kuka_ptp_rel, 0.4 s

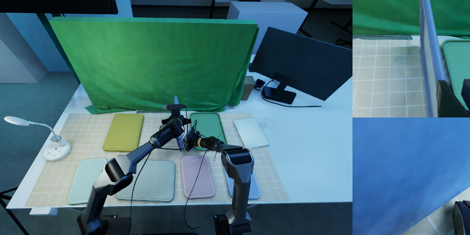R joints 8 123 -63 -79 -35 37, 457 -111 22, 49 61 -62, 83 -55 11, 0. L joints -53 125 -125 40 59 -59, 462 -55 236, 76 -8 -65, -2 -100 9, 21. Camera -43 -36 870, 63 -2 -78, 0 -100 2

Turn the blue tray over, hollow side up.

R: PTP_REL {A1 -3.67, A2 -0.79, A3 -2.69, A4 -5.79, A5 -4.78, A6 -3.03}
R: GRIP(15.3)
L: PTP_REL {A1 -0.62, A2 -0.58, A3 1.89, A4 2.28, A5 -2.27, A6 -4.58}
L: GRIP(19.7)
